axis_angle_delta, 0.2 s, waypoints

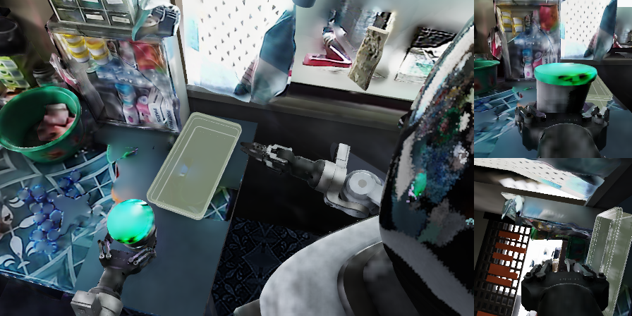R 435 -27 169, 68 73 9, 20 -7 -98, 28. L 379 271 71, 83 -52 -21, -53 -85 0, 90. Camera -10 168 873, 50 -20 -84, -36 -93 0

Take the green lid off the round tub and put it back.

right position: -3.3 12.5 -0.1; rotation: 0.27 0.39 0.88 14.2; gripper: 2.7
left position: 0.0 0.0 0.0; rotation: 0.62 -0.43 -0.65 0.3; gripper: 4.8
